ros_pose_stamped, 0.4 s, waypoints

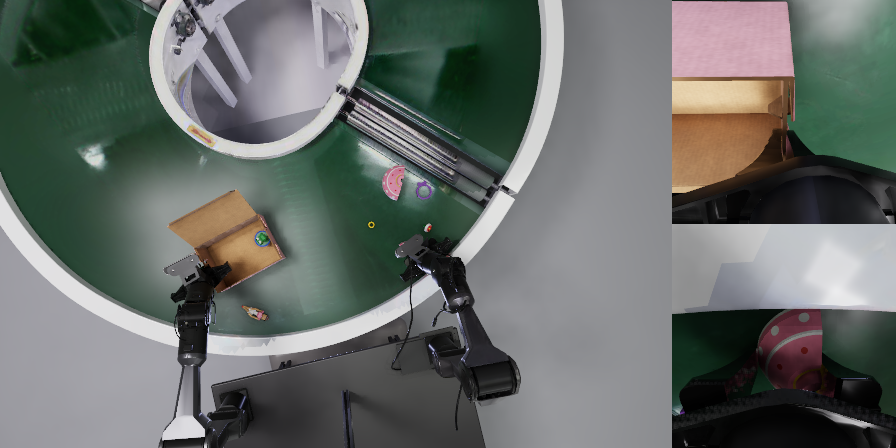R 287 -304 15, 18 8 -98, -41 91 0, 52. L 395 256 94, 47 15 -87, -24 97 4, 3. Camera 380 -85 1189, 4 -2 -100, -26 -97 1
right_pose: {position: {x: 0.2872, y: -0.3041, z: 0.0146}, orientation: {x: -0.208, y: 0.973, z: 0.020, w: 0.096}}
right_gripper: {position: 0.0518}
left_pose: {position: {x: 0.3949, y: 0.2560, z: 0.0941}, orientation: {x: -0.115, y: 0.960, z: 0.050, w: 0.252}}
left_gripper: {position: 0.0028}

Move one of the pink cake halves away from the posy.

right_pose: {position: {x: 0.2866, y: -0.3044, z: 0.0151}, orientation: {x: -0.208, y: 0.974, z: 0.018, w: 0.093}}
right_gripper: {position: 0.0501}
left_pose: {position: {x: 0.3958, y: 0.2721, z: 0.0903}, orientation: {x: -0.108, y: 0.961, z: 0.052, w: 0.250}}
left_gripper: {position: 0.0000}
